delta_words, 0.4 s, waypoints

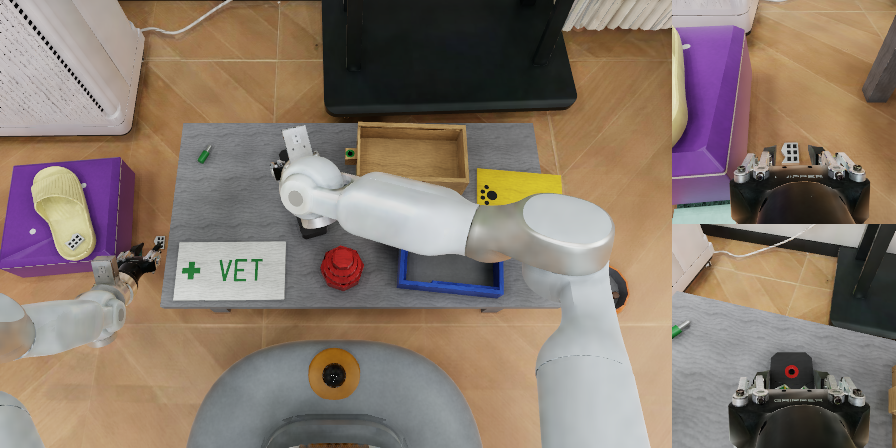R -91 894 467, -17 79 58, 96 0 28, 54. L -465 1132 355, -1 70 71, 100 -1 2, 42. Camera 1198, 0 94 34, 100 0 0

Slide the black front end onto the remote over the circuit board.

R right 4 near 12 tipaway 0 close 41 L right 0 tipaway 0 open 1
